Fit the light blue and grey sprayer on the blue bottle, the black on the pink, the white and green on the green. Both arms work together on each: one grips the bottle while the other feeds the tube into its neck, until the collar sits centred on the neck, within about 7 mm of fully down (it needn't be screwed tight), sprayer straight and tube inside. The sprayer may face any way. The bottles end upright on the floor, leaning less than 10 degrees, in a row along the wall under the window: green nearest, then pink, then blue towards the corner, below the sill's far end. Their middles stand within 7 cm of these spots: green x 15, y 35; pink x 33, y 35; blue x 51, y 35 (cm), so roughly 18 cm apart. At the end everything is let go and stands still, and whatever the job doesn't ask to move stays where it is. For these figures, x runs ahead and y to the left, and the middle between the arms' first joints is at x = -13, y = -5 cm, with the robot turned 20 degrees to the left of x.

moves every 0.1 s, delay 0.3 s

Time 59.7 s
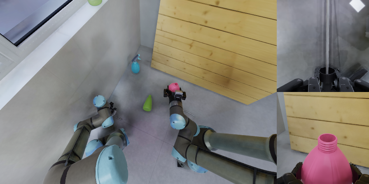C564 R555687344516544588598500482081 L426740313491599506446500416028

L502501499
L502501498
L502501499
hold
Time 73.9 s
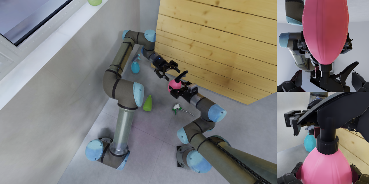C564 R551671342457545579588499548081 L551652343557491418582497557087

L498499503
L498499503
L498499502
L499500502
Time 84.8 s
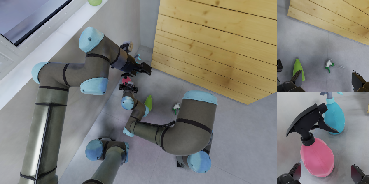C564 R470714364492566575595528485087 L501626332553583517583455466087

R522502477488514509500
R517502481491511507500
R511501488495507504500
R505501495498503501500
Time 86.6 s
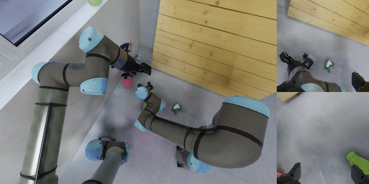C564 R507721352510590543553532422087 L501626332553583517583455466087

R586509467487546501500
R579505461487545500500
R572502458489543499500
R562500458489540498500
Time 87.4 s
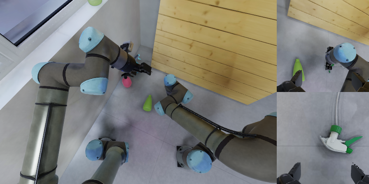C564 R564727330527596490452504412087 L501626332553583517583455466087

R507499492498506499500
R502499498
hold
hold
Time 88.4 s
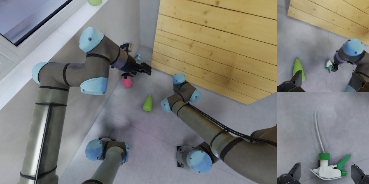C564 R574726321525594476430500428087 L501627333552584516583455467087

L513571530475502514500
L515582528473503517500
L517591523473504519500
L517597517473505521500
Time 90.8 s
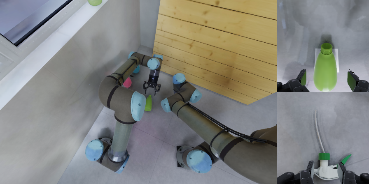C564 R574726321525594476430500428042 L514724343482573434597500474075

R504511497 L498511489
R505511498500499500500 L498510489
R504511497 L498509490
R504512498 L497509490
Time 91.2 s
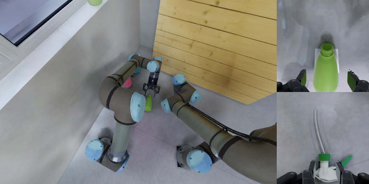C564 R575729320525594476430500428039 L513728340482573434597500474075

R504512497 L498510489
R504513497 L498511488
R504513496 L498511489
R504513496 L497510490
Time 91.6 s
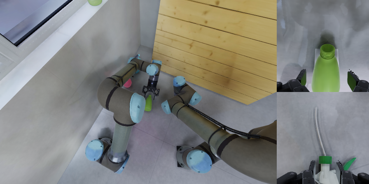C564 R576733319525594476431500428039 L512732336482573434597500474075

R504512496 L497509491
R502508498 L499505494
R502507498 L499504495
R502507498 L500503495
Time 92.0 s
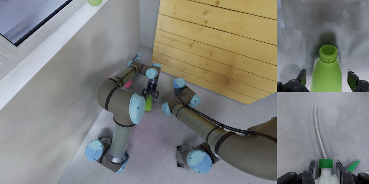C564 R577737318525594476431500428039 L512736332482573434597500474075

R502506498 L499503496
R501504499 L500501498
hold
hold
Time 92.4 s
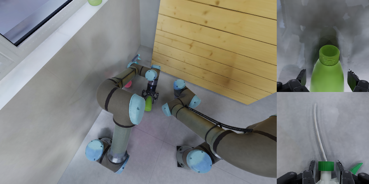C564 R578739318525594476431500428039 L511738330482573434597500474075

R501500500500500500461 L500499500500499500460
R501500499500500500461 L500499500500499500460
R500500500500500500463 L500499500500500500460
R500500500501500500472 L500500500500500500460
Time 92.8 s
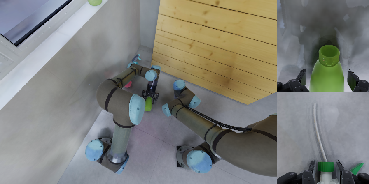C564 R578740318525594476431500428038 L511738330482573434597500474075

R500500500501500500472 L500500500500500500460
R500500500500500500472 L500500500500500500460
L500500500500500500460
hold
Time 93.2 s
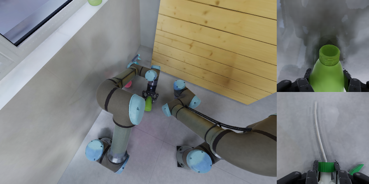C564 R578740318525594477431500428028 L511738330482573434597500474056

hold
hold
hold
R500494500 L500494500
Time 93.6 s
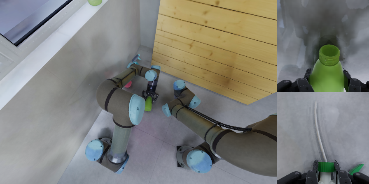C564 R578740317525594476431500428028 L511738330483573434597500474056

R500488500 L500488500
R500483500 L500483500
R500483500 L500483501
R500483501 L500483501
R499484501 L500484501
R499489501 L500490500
R500495500 L500495500
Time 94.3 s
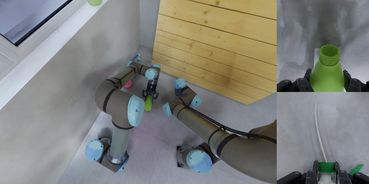C564 R578735317525594476431500428028 L511733330482573434597500474056

hold
hold
hold
hold
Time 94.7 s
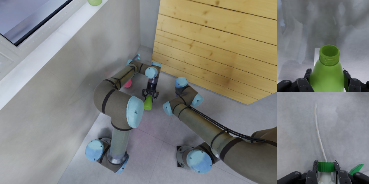C564 R578731317525594476431500428028 L511729330483573434597500474056

L500499501
L498497503502499497490
L496494506505498493490
L494491509508496488490
L492487511511495485490
L490484513514495482490
L487480514518495480490
L485477515521496479490
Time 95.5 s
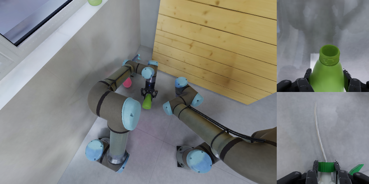C564 R578731317525594476431500428028 L509726333494580440597490478056

L483473515524496479490
L482471514526498479490
L480468512529499479490
L479467509531500481490
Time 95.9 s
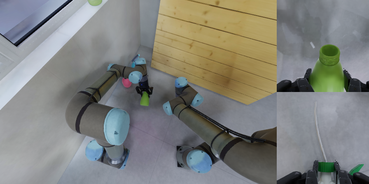C564 R578731317525594476431500428028 L505719337516589458594473479056

L479466505533500483490
L479467501534501486490
L480468496535502489490
L481470492535502492490
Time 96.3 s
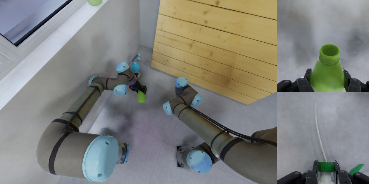C564 R578731317525594476431500428028 L498708342540591492585460467056

L484473489534503495490
L486476487532503497490
L490480485530503499490
L492484484527502501490
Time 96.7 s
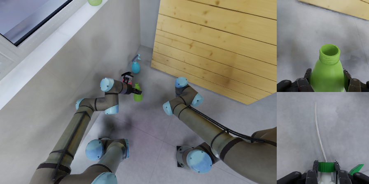C564 R578731317525594476431500428028 L490696340552580530579467449056

L494488485523502502490
L496492487518502503490
L498495490513502502490
L499498494508501501490
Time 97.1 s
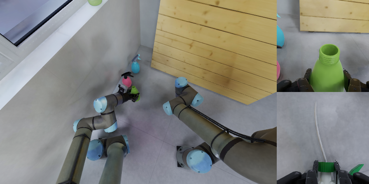C564 R578731317525594476431500428028 L487689335555563555577488437056

L499499497504500500490
hold
hold
hold
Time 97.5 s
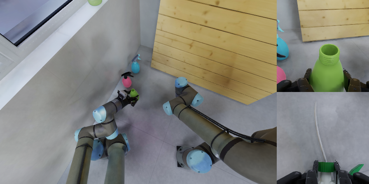C564 R578731317525594476431500428028 L485687332554555563576499435056

hold
R498499500
R492496502497497502490
R484491503494494504490
R474485505490491507490
R467479504487489510490
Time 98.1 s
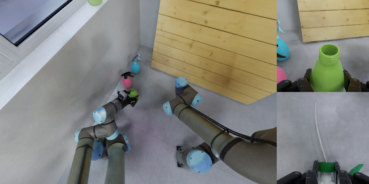C564 R578731318525594476431499427028 L485687332554555564576500435056

R459473506484486513490
R454467505482484515490
R448460505481484517490
R445453504480484520490
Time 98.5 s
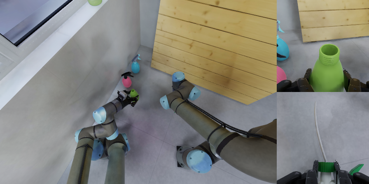C564 R567724319518592464443480420028 L485687332554555564576500435056

R442447504480484522490
R440442503480484524490
R438436502481485526490
R438432502482487528490
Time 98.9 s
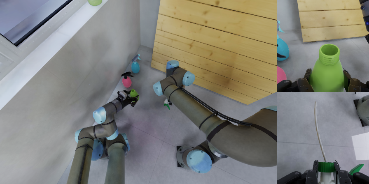C564 R550709321507585448464453419028 L485687332554555564576500435056

R439429502483489529490
R441429502485491529490
R443429501486492528490
R446431501488495527490
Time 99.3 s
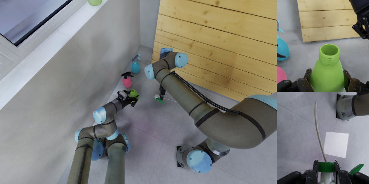C564 R528686322492570429499429429028 L485687332554555564576500435056

R449434502490497526490
R454438502492499525490
R459444502494500523490
R465451502495501520490
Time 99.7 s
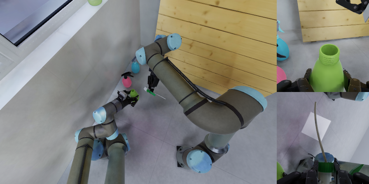C564 R508660323477552418531424443028 L485687332554555564576500435056

R470459503496501517490
R476468502497501513490
R482477502498501510490
R489487501499501506490
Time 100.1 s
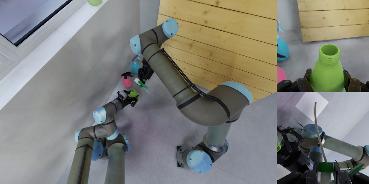C564 R493637324463536414553433449028 L485687332554555564576500435056

R494495501
R498500500
hold
hold
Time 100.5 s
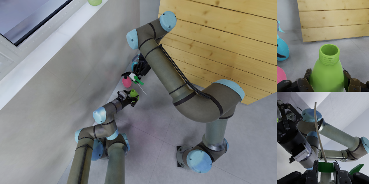C564 R488631325459531414559437449028 L485687332554555564576500435056

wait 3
R499500500508494518490
R499500500517487537490
R500500500524482551490
R501500500524481551490
R500500500515488532490
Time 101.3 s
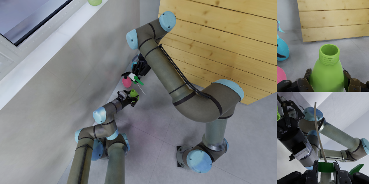C564 R488631325459531414568447449028 L485687332554555564576500435056

R500499500506495514490
hold
hold
hold
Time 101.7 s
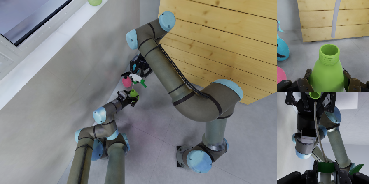C564 R488631325459531414591502458028 L485687332554555564576500435056

hold
L501496499
R500500500501500499490 L501491499
R500503500 L501489499
R500506500 L500490500
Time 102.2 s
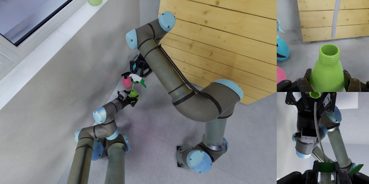C564 R488631325459530414591502458028 L485687332554555564576500435056

R500509499 L500491500
R500510499 L500489500
R500511499 L500488500
R499512500 L500488500
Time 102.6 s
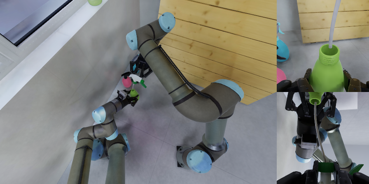C564 R488633325459531414591502458028 L486684331554555564576500435056

R498512501 L500488500
R497511501 L500489500
R498507500 L500491500
R497507500 L500493500
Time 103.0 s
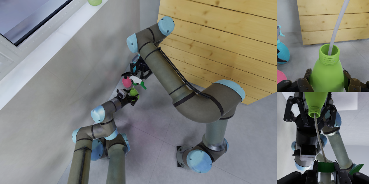C564 R488637325459531414591502458028 L486680331554555564576500435056

R497506501 L500493500
R496507501 L500493500
R497505501 L499494500
R497506501 L499495500
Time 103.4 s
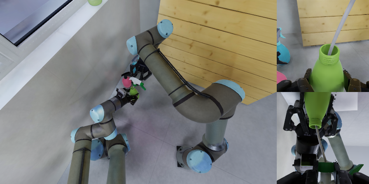C564 R487640325459531414591502458028 L486677331554555564576500435056

R497505501 L499494500
R497506501 L500494501
R497505501 L500494500
R497505501 L500496500
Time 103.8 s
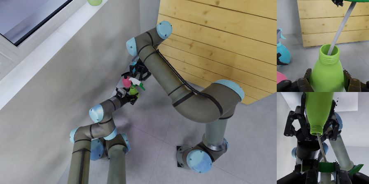C564 R486642325459532414591502458028 L486675331554555564576500435056

R497504501 L500496500
R498503501 L500497501
R498503501 L500497500
R497503501 L500498500
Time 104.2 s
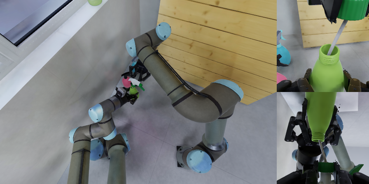C564 R485644326459532414591502458028 L486674331554555564576500435056

R497503501 L500497500
R497502501 L500497501
R497502501 L500497500
R497502501 L500497500
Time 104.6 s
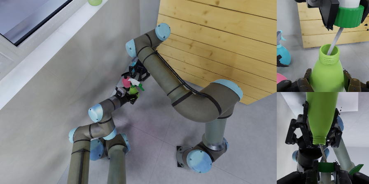C564 R485645326459532414591502458028 L486673331554555564576500435056

R497502501 L500497500
R497502501 L500497500
R497502502 L500498500
R497502502 L499498500
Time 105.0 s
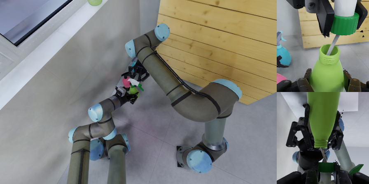C564 R484645326459531414591502458028 L486672331554555564576500435056

R497502501 L499497500
R498501501 L500497500
L500498500
hold
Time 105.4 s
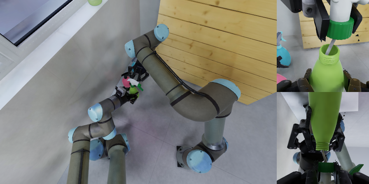C564 R483646327459531414591502458028 L486672331554555564576500435056

hold
hold
hold
R497506501
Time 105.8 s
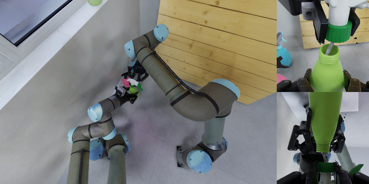C564 R483646327459532414591502458028 L486671331554555564576500435056

R495511501499500498490
R495511501
R497510500
R499510500
R500512500500502500490
R500511500500504500490
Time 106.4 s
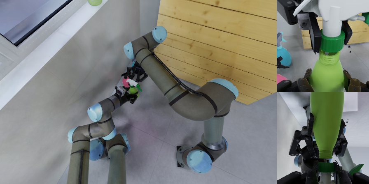C564 R482649327460531414591500458028 L486671331554555564576500435056

R500507500500506500490
R500503500500507500490
R500501500501507500490
R500501500501506500490
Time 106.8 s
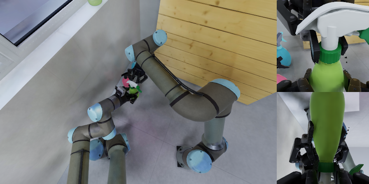C564 R482653327457531415589500455028 L486671331554555564576500435056

R500501500500504500490
hold
R501500500500500500515
R501499500500500500515
